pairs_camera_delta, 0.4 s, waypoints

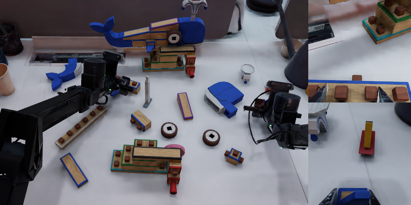R 378 4 900, 16 -34 93, 98 15 -12, 31. L -120 -84 926, 32 -29 90, 93 29 -23, 54. Camera 707, 1 -64 -77

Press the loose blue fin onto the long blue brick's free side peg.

R: position x=+0 y=+0 z=+0 grip=-12 | L: position x=+5 y=+1 z=+3 rotation rx=+0.4 ry=+0.0 rz=+0.3 grip=-2
